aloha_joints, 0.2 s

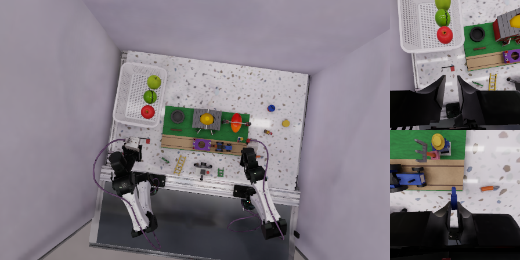R joints 22 65 43 -46 6 19, 204 -227 77, 38 4 -93, 4 -100 -3, 11. L joints 25 46 61 -60 24 22, 205 338 238, 76 -9 -65, -12 -99 -1, 27. Camera 274 52 1429, 4 1 -100, 13 -99 -1
[0.444, 0.810, 1.067, -1.047, 0.417, 0.391, 0.32, 0.384, 1.135, 0.743, -0.797, 0.099, 0.333, 0.13]

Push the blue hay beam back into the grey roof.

[0.444, 0.810, 1.067, -1.047, 0.417, 0.391, 0.32, 0.385, 1.132, 0.746, -0.804, 0.100, 0.338, 0.01]
